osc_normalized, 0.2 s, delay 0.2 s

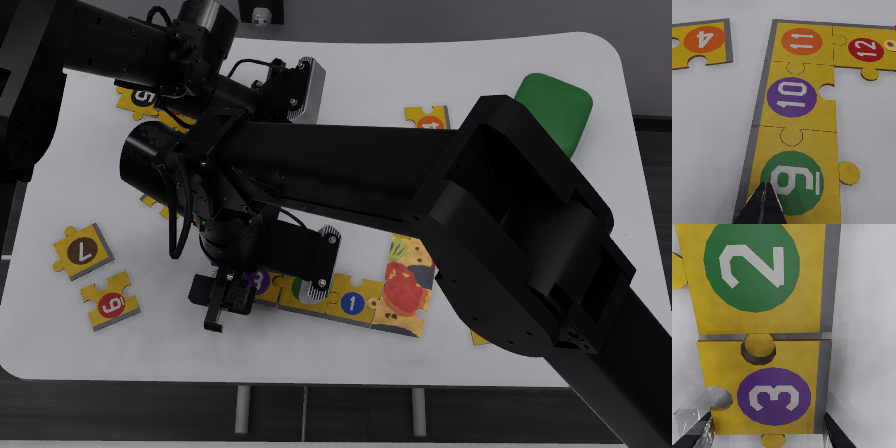R 253 100 16, 1 2 -100, -98 21 0, 52. L 409 16 11, -11 -84 -53, -99 14 -1, 0. Camera -12 10 711, 42 -2 -91, 0 -100 2

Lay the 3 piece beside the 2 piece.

[0.004, 0.001, -0.002, 0.000, 0.000, 0.000, 0.05, 0.000, 0.000, 0.000, 0.004, -0.004, -0.011, 1.00]
